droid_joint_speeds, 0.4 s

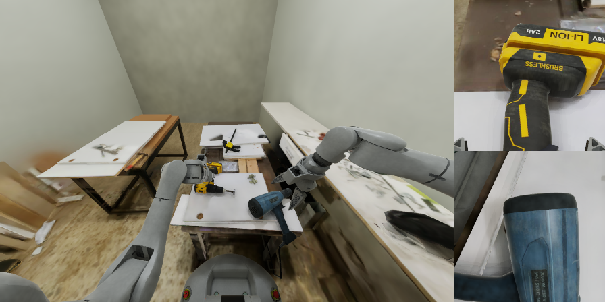R joints -38 -81 -15 -135 1 -25 77, 402 -225 201, 13 24 -96, 92 34 21, 119. L joints 43 4 8 -116 -53 79 53, 594 152 114, 64 0 -77, 1 -100 0, 86. Base. Camera 49 25 704, 81 0 -59, 0 -100 0

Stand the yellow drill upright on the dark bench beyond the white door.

[0.00, 0.00, 0.00, 0.00, 0.00, 0.00, 0.00, 0.01, -0.10, -0.01, -0.01, 0.13, 0.00, 0.02, -0.01, 0.27, 0.000, 0.000, 0.000]
